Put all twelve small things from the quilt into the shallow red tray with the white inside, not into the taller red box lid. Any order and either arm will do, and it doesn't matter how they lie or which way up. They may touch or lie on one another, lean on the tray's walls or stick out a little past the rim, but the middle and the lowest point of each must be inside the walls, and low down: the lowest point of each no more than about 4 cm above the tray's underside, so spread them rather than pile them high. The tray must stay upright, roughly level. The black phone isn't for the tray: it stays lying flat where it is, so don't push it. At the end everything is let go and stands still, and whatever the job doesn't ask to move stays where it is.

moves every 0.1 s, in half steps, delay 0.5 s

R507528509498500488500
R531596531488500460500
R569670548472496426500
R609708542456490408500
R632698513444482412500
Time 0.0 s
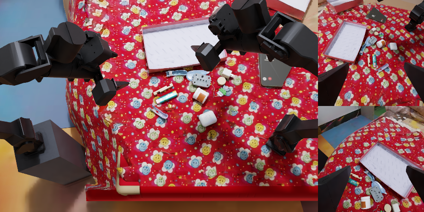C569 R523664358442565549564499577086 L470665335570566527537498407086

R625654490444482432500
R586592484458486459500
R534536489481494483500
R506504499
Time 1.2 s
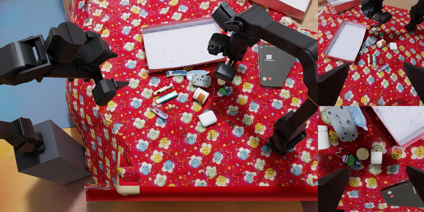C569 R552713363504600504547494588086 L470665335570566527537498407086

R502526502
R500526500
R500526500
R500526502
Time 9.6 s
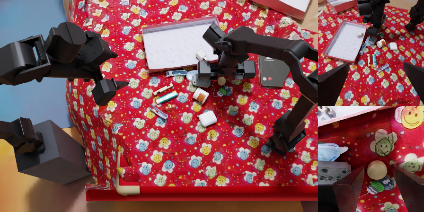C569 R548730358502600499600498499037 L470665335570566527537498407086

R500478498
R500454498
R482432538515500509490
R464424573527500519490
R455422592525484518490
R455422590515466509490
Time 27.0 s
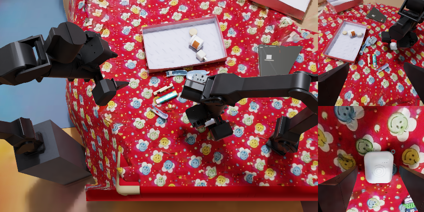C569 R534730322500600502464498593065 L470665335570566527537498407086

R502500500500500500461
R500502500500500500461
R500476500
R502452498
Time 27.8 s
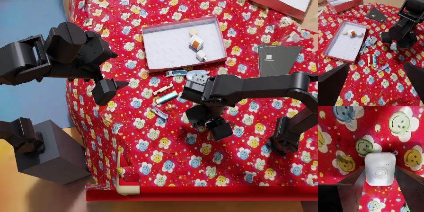C569 R534731321499600503464497593040 L470665335570566527537498407086

R510428597500520500490
R511426595500506500490
R507456556
R503486519
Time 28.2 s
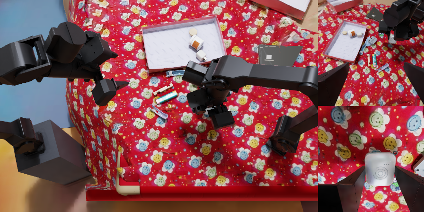C569 R535716329501600502478499598040 L470665335570566527537498407086

hold
hold
hold
hold
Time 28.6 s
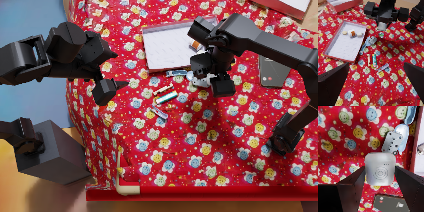C569 R537702347501600501490499599040 L470665335570566527537498407086

hold
R495504517
R490520561
R491538616
R501558654
R518570663504500501490
R532570641
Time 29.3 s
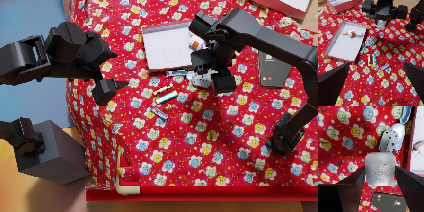C569 R537701348502600501490499599040 L470665335570566527537498407086

R530550592
R512520538
R501502508
hold
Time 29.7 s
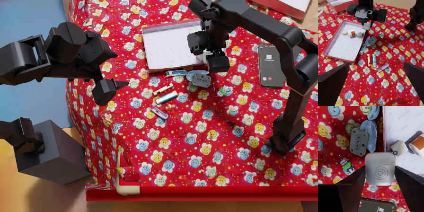C569 R537710372501600501490499600040 L470665335570566527537498407086

hold
hold
hold
R500508500
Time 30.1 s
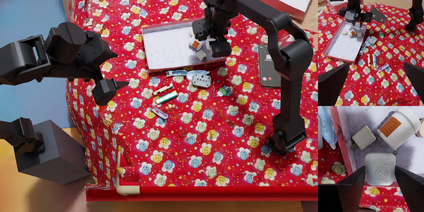C569 R541719388501600502490499600040 L470665335570566527537498407086

R498514500
R498518500
R500520500
R500520500
R500518502
R502514502
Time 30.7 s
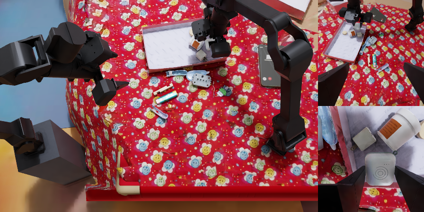C569 R541720387501600502490498599040 L470665335570566527537498407086

R500510500
R500506500500500500517
R500502500500500500517
R500494502500500500516
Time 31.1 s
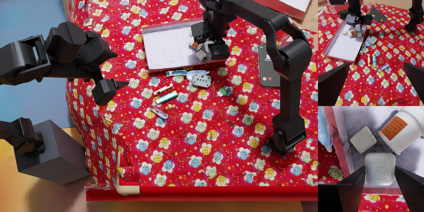C569 R541723387501600502490498599040 L470665335570566527537498407086

R500492500
R500474500
R502460498
R508442463508484503500
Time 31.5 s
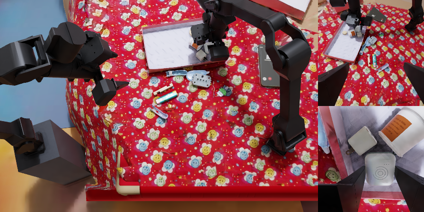C569 R541725388501600502490498599047 L470665335570566527537498407086

R517436424512470504500
R520434404508460503500
R522434404502460502500
R516462442500476500500
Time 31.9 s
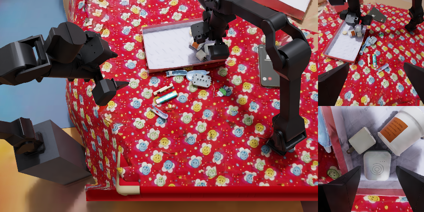C569 R541722388501600502490498599054 L470665335570566527537498407086

R505488483500492500500
hold
hold
hold
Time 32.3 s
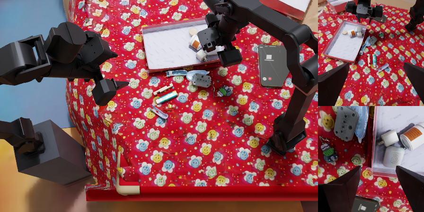C569 R544709373498600507471493595054 L470665335570566527537498407086

hold
R501504492500494500500
R501514468502482500500
R508530438502468498500
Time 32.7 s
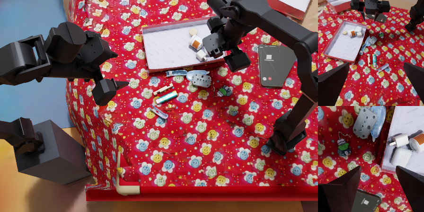C569 R545705368497600506464494593054 L470665335570566527537498407086

R513542419501458496500
R519546418501456496500
R520542428503460496500
R514530452502472498500
R507512481500488500500
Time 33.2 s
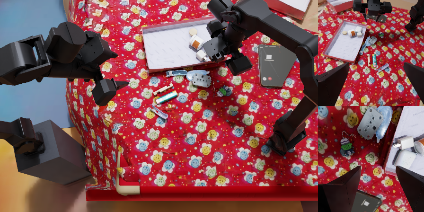C569 R546707364497600506457493590054 L470665335570566527537498407086

hold
hold
hold
hold
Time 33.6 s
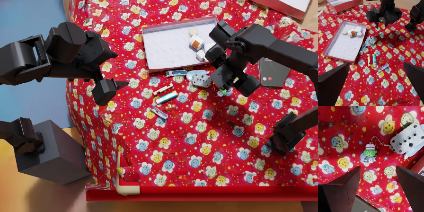C569 R549715350497600506435494575054 L470665335570566527537498407086

hold
R500510498
R500520498500502500500
R500526498
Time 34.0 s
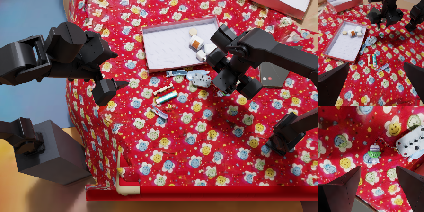C569 R550716348497600506431493572054 L470665335570566527537498407086

R498526500500504500500
R500528498
R500526500
R500526498498502498500
R500526500
R500528498498502498500
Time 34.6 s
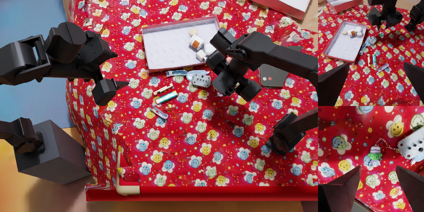C569 R550720348497600506432493573054 L470665335570566527537498407086

R502528500
R500528500
R500526500
R500518500
